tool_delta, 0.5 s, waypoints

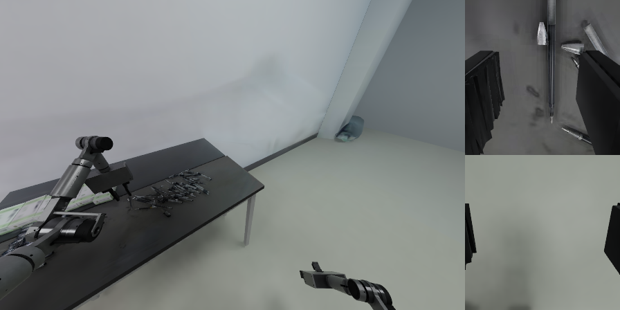R 389 879 200, -3 94 34, 100 3 0, 72. L -551 531 423, 0 100 -1, 79 1 62, 40. Base. Camera 588, 0 57 82, 100 1 0

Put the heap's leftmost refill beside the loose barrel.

R500500500500500500500 L500510499500500500497 B500500499
